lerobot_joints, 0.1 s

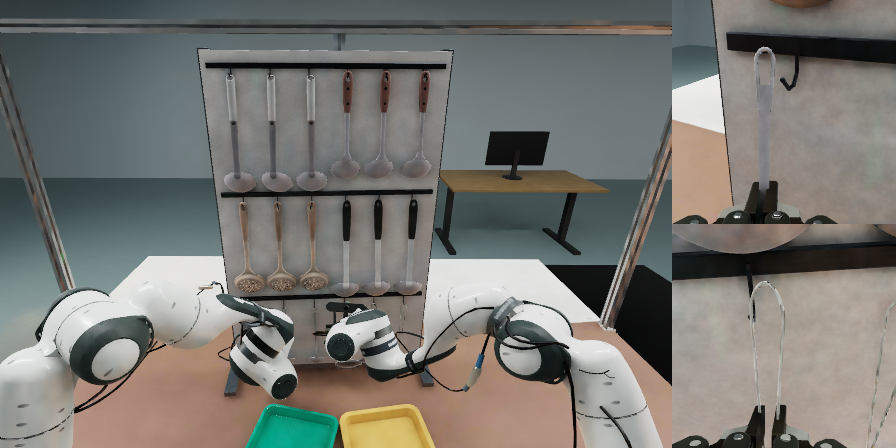R joints 27 35 24 -93 -93 129 113, 642 -25 249, 87 -6 -49, -7 -100 -1, 11. L joints -42 15 0 -127 100 115 -142, 600 281 246, 87 43 -25, 44 -90 0, 6. Camera -394 -2 1057, 92 1 -38, 2 -100 0
{"right_j1.pos": 27.2, "right_j2.pos": 34.5, "right_j3.pos": 24.1, "right_j4.pos": -93.1, "right_j5.pos": -93.5, "right_j6.pos": 128.7, "right_j7.pos": 112.8, "right_grip.pos": 12, "left_j1.pos": -42.2, "left_j2.pos": 15.4, "left_j3.pos": 0.4, "left_j4.pos": -126.6, "left_j5.pos": 99.6, "left_j6.pos": 114.7, "left_j7.pos": -141.7, "left_grip.pos": 7}

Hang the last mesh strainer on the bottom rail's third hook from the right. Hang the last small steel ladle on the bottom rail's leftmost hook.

{"right_j1.pos": 27.4, "right_j2.pos": 36.8, "right_j3.pos": 24.1, "right_j4.pos": -90.5, "right_j5.pos": -93.9, "right_j6.pos": 129.3, "right_j7.pos": 112.2, "right_grip.pos": 0, "left_j1.pos": -42.2, "left_j2.pos": 15.4, "left_j3.pos": 0.4, "left_j4.pos": -126.6, "left_j5.pos": 99.6, "left_j6.pos": 114.7, "left_j7.pos": -141.7, "left_grip.pos": 0}
